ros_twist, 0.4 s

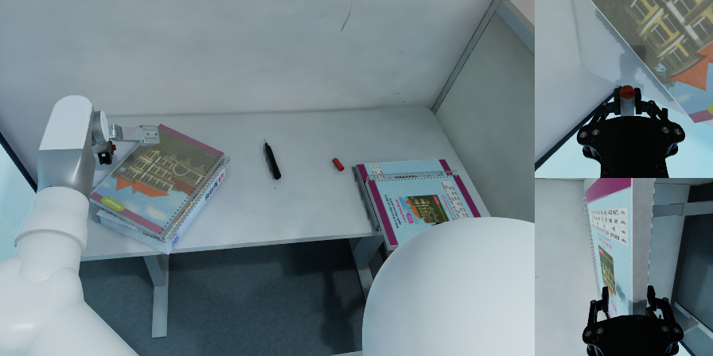R 442 -390 47, 92 -1 -40, -40 0 -92, 55. L 679 452 171, 55 7 -83, -82 -11 -56, 18. Camera 5 199 920, 59 -14 -79, -11 -99 9

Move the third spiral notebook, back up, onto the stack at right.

right_twist: {linear: {x: -0.022, y: -0.003, z: 0.008}, angular: {x: 0.01, y: 0.42, z: 0.07}}
right_gripper: {position: 0.056}
left_twist: {linear: {x: 0.000, y: 0.000, z: 0.000}, angular: {x: 0.00, y: 0.00, z: 0.00}}
left_gripper: {position: 0.000}
